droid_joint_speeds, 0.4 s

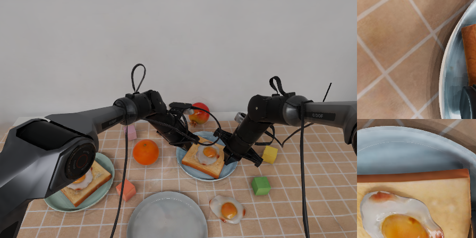R joints 16 125 -83 14 47 45, 410 -129 18, 9 21 -97, -58 -78 -22, 0. L joints -25 141 -111 -32 49 26, 460 -14 19, 11 -49 -86, -57 -74 35, 0. Camera 18 22 544, 73 -1 -68, -1 -100 1

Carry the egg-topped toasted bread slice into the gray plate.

[0.04, 0.00, -0.04, 0.04, -0.05, 0.00, 1.00, -0.08, 0.00, -0.01, -0.04, 0.04, -0.02, 1.00]
